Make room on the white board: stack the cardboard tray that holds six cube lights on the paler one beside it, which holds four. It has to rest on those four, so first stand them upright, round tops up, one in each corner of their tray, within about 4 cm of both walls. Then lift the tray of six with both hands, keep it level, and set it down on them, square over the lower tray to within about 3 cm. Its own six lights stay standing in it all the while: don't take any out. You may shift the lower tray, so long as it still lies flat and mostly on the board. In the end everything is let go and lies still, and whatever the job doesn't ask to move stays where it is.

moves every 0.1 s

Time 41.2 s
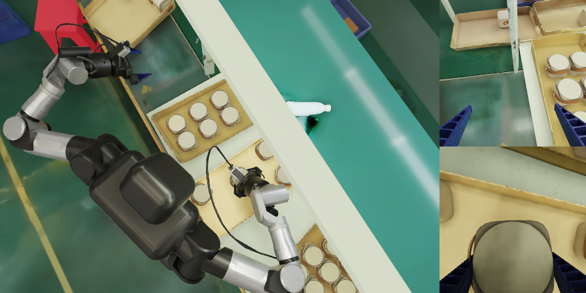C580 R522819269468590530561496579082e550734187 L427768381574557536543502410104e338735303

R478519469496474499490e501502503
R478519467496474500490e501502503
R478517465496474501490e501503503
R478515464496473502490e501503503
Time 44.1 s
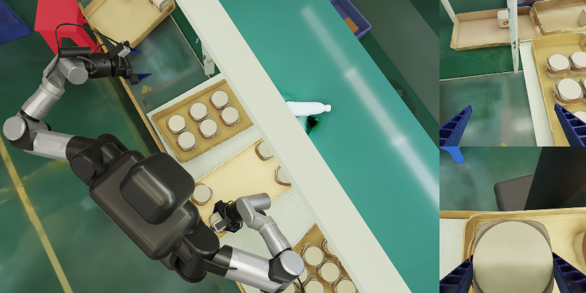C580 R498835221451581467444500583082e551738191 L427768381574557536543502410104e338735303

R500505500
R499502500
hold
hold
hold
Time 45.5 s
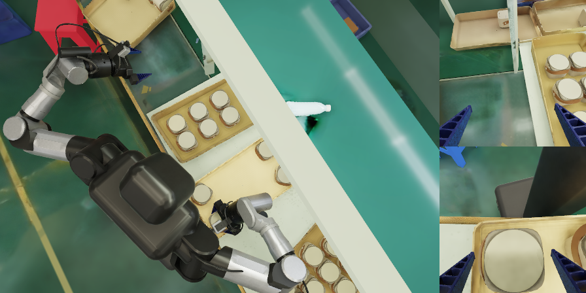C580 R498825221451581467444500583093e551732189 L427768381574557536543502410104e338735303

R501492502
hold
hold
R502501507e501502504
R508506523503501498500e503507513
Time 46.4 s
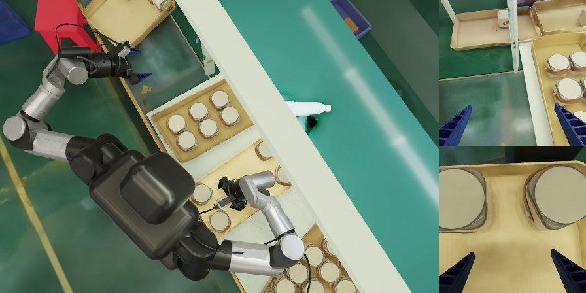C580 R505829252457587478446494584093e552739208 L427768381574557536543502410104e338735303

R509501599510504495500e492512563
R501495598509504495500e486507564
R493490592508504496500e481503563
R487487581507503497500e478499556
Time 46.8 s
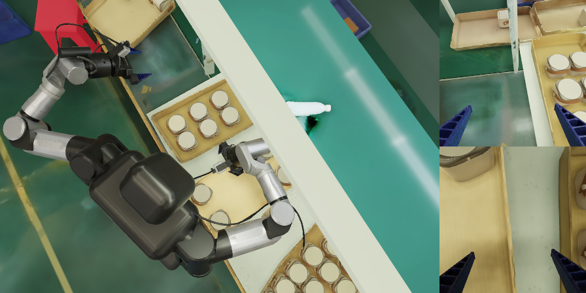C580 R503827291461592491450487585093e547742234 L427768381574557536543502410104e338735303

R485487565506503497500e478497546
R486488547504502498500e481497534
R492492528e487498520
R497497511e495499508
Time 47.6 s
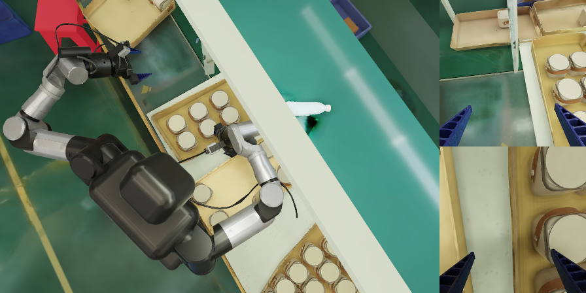C580 R499823308463593496451484586093e540741247 L427768381574557536543502410104e339735303

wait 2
L501501500e500501501
L503505500498500499500e502504503
L507510499495500498500e503508507
L510515499493500497500e505512510
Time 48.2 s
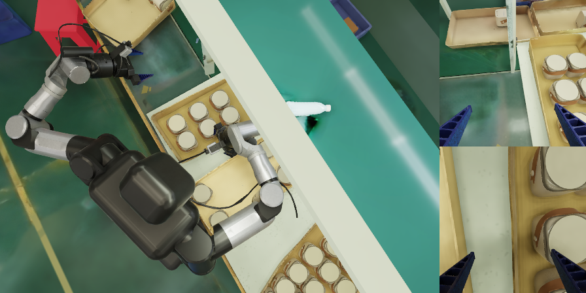C580 R499823308463593496451484586093e540741247 L429771381575557534543497410104e340738305

L515519499492500497500e508514513
L519524497490501498500e510517517
L524527495488502498500e513518520
L528529493487502498500e516519522
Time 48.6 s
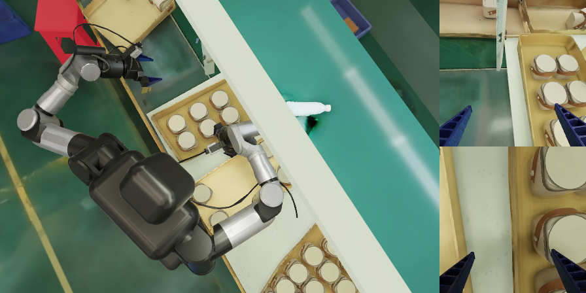C580 R499823308463593496451484586093e540741247 L437781379577559524542481411104e344745312

L531531490487503499500e518518523
L534532487487504501500e522517525
L535533485487505503500e525515527
L536533483487506504500e528513528
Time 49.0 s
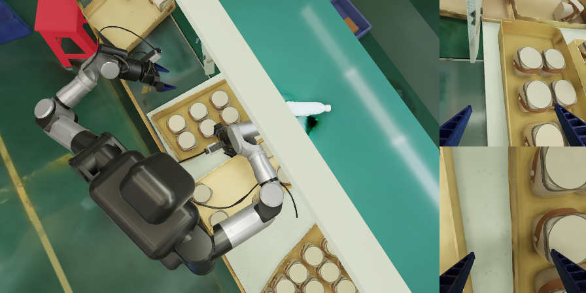C580 R499823308463593496451484586093e540741247 L451795374577564507537465414104e354751323

L535533481488506506500e530510528
L532532481489506509500e531506528
L528530482491506511500e533502527
L524528485494506512500e533499525
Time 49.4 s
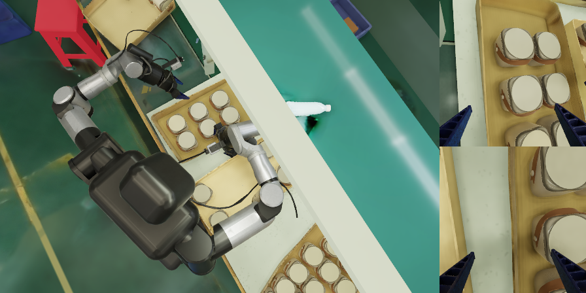C580 R499823308463593496451484586093e540741247 L464809366567573490536457417104e367754334

L519526487496506513500e533496523
L513523492497505514500e532492521
L508521497499504515500e531489519
L503518503502503515500e528487517
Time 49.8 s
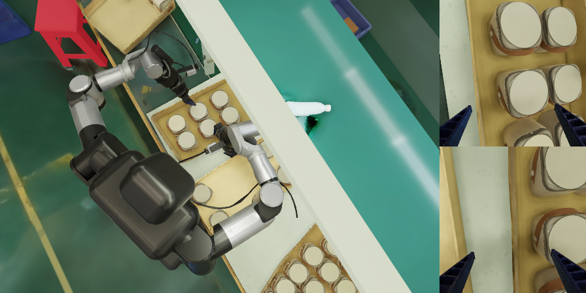C580 R499823308463593496451484586093e540741247 L469819363550585484539461416104e380751343

L499514507503502514500e525486514
L496510511504501514500e523486512
L494507514505500513500e521486510
L493503515505499511500e517486508
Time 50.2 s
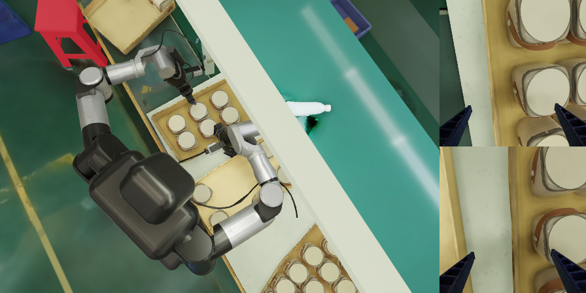C580 R499823308463593496451484586093e540741247 L467823367532594488545474414104e389745347

L492502515505499509500e513487506
L493500514505499507500e511489505
L494499511504499506500e508492503
L497499508502500504500e506495502
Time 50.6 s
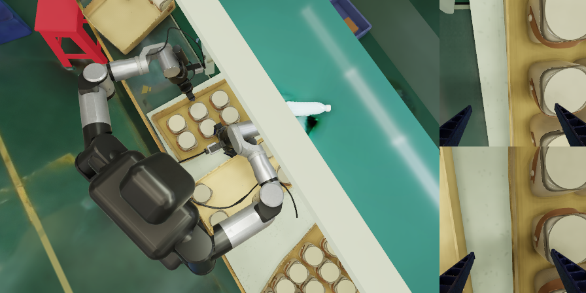C580 R499823308463593496451484586093e540741247 L465823372523597494548484414104e393741349

L499500503e503498501
hold
hold
hold
hold
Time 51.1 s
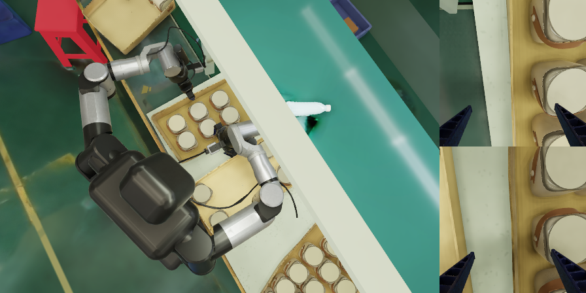C580 R499823308463593496451484586093e539742247 L464823372522597495548484414104e394741349

R499514502500501500460 L501515498500500500460
R498527503500501500460 L502527496501499500460
R498524500500501500460 L499524496500499500460
R499519501500501500469 L500519497500500500461
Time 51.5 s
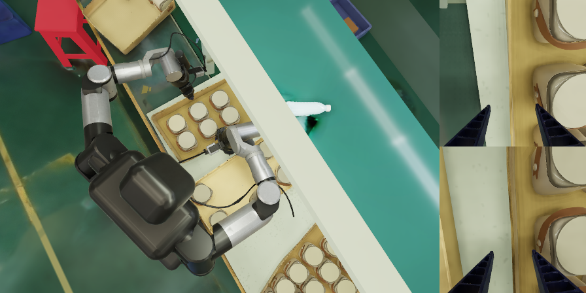C580 R498831309463593497452484586042e537745248 L465831371523597495548485414049e395745349

R499518503500500500482e494504506 L501519499500500500474
R499518502499500500494e494504506 L500518497500500500490
R501513502 L499514499
R500511501 L500512499
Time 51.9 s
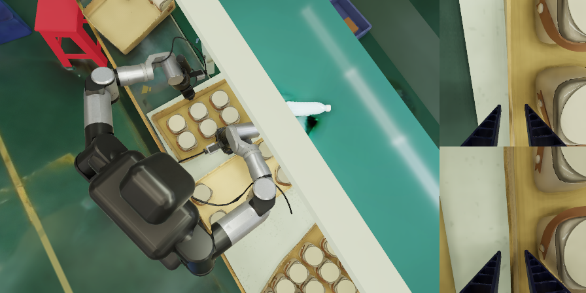C580 R497838310463593496452484586030e535747250 L466837370523597495548485414031e396748348

R500510500 L500510499
R500508500 L499508500
R500506501 L499507500
R501506501 L499507500
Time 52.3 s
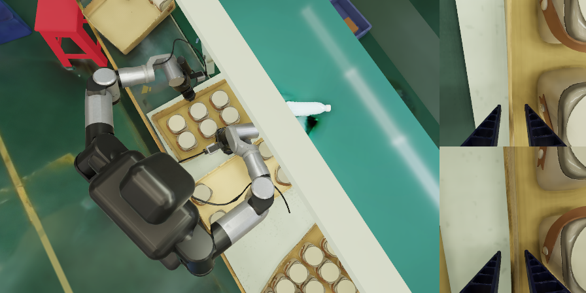C580 R497840311463593496452484586030e534749251 L466840370523597495548485414031e397749347

R500506500 L500506499
R500506500 L500506499
R500505500 L500505500
R501503500 L499504501
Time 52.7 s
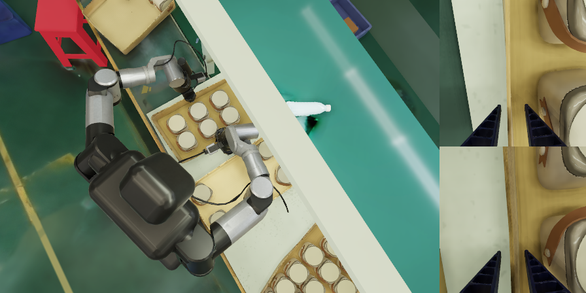C580 R497842311463593496452484586030e533750251 L466842369523597495548485414031e397750347

L499502501
hold
hold
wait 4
R500500500501500500469 L500500500500500500469
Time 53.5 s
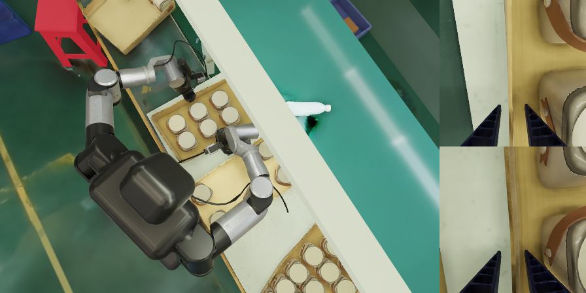C580 R497843311463593497452484586023e533750251 L466842370523597496548485414024e397750347

R500500500501500500469 L500500500500500500469
R500499499500500500484 L500500500500500500484
R500499501500501500491 L499500500500500500490
R500499501500501500491 L499500500500500500490
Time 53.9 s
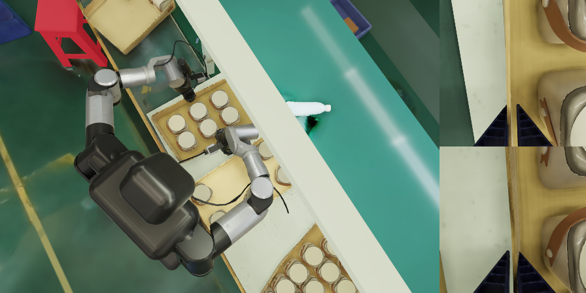C580 R497843311463593497452484586010e533750251 L466842369523597495548484414011e397750347

R500499500500500500491 L499500500500500500490
R500494500 L499495500
R500490501 L499490500
R501481501 L501480501
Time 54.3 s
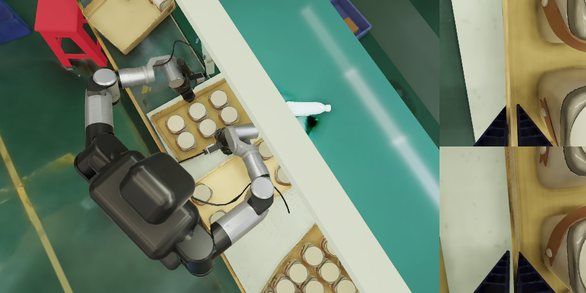C580 R496840310463593496452484586010e534749250 L465841369522597495548484414011e396749347

R502474501 L503472503
R502468502 L506464504
R501466501 L505462503
R504467495 L508463497
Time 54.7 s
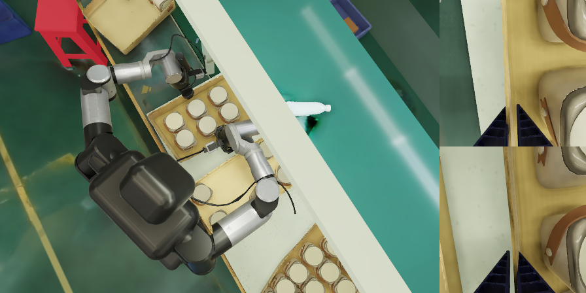C580 R497828310463593497452484586009e538742249 L465829368522597495549484414011e394744349

R507469488 L510465490
R511476480e517477483 L513471482
R513483476500499499492e517478480 L515477478501500499490
R515492471 L517486473
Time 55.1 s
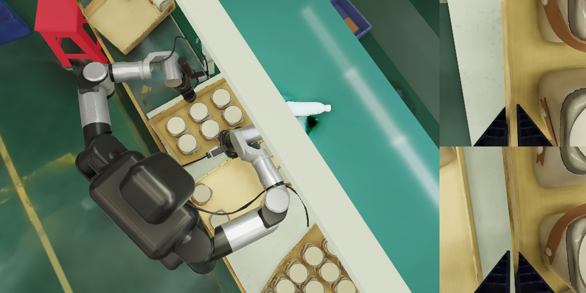C580 R502819302463593497452484586009e544734241 L469820360522598495550485415011e394740349

R515498468500498500492 L518492471501500499490
R516501466 L518495468
R515501466 L518494469500500499490
R515501466 L518494469
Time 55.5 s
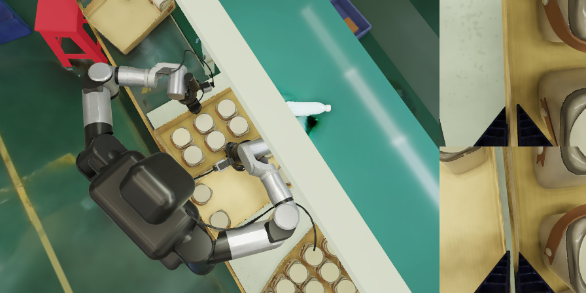C580 R508818289463593497451483585009e550732229 L475820346521598495551484415011e398742350

R516501467499499500492 L518495469501500499490
R516501467e507489472 L518495469
R516500466499499500492 L518494468501500498490
R516500466 L518494468
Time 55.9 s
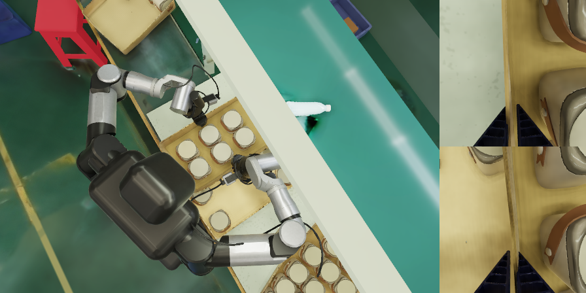C580 R514818278463593497449483585009e553728218 L480820334522598496552485416011e403744349

R515501466499499500492 L518495469500500499490
R515501466 L518495468
R515501466499499500492 L518495469501500499490
R515501466 L518495469
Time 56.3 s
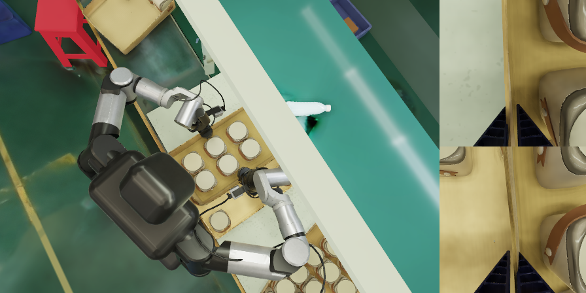C580 R522818263464593496448483584009e554724203 L487820319521598496553485417011e414748347

R515501466 L518495468501500498490
R515501466499499500492 L517494468
R515500466 L517494468500500499490
R515500466 L518495468
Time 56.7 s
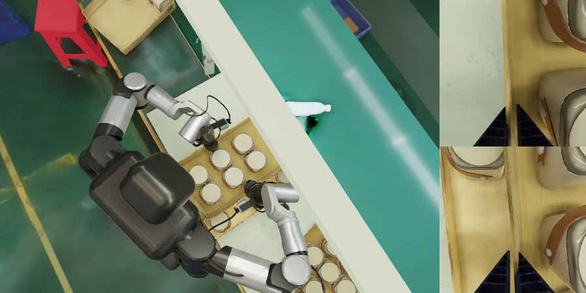C580 R529818250464593495447483583009e552720192 L493820305522598496554485417011e425752344

R516501466499499500492 L518495469501499499490
R514501469 L517495471
R512501473 L515495475
R510501478 L513496480
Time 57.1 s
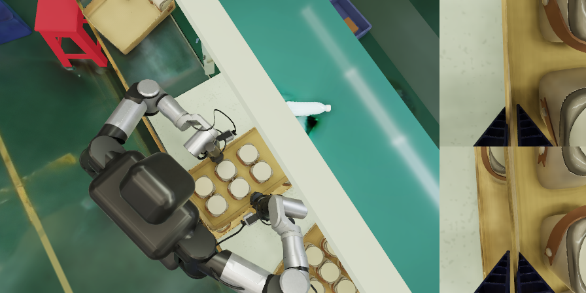C580 R534818239464593495445484582009e549717184 L498820294521598497555485418011e435754338

R508501482 L511496484
R507500485 L510495487
R505500489499500500492 L508495491500499498490
R504502491 L507497493
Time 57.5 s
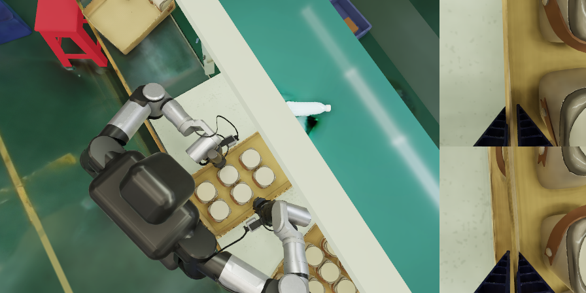C580 R537819234464593495445484582009e548715181 L500820289522598497556485418011e439754336

R503503491 L506498494e507493499
R503503491 L506498494e507492499
R503503493 L506497496
R503502494 L506498496
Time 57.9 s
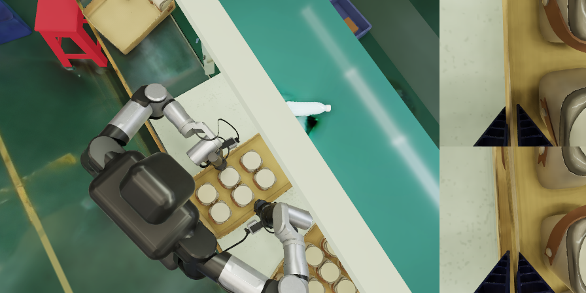C580 R538820232464593494445484582009e547715180 L501821287522598497556485418011e441753335

R502503494 L505499497
R502504495 L505499497
R502505495 L505500497
R502503496 L504498498
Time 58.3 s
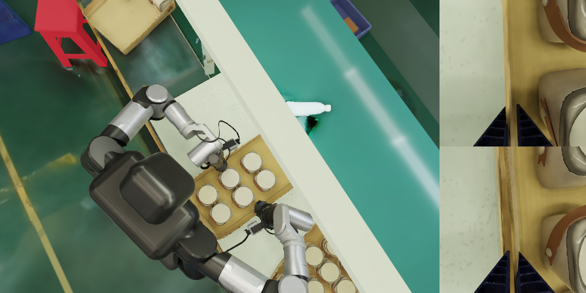C580 R538821231464593494446484582009e547715179 L501822286522597497555485418011e441754334

R501501497 L503497499
R501501497 L503496499
R501501497 L503496499
R500501497 L503496499
R500501498 L503496499
R501501498 L503497500
L502497500
L502498500
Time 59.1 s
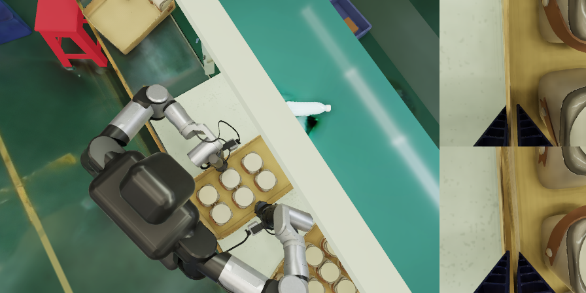C580 R538821230464593494446484582010e547716179 L502821286523597497555485418011e442754334

hold
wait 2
R499502500 L500502500
R499504500 L500504500
R500505500 L500506500
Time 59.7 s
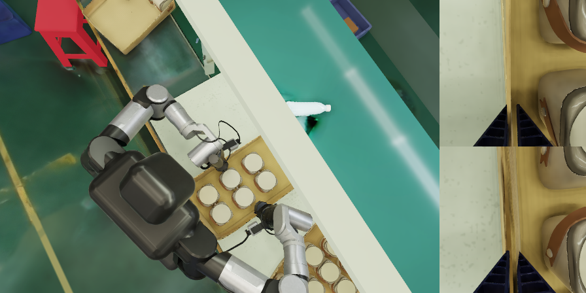C580 R538822230464593494445484582010e548716180 L502822286523597497555484418011e442754334

R500505501 L499507500
R499505501 L499507500
R499505501 L499508500
R500506501 L499508500
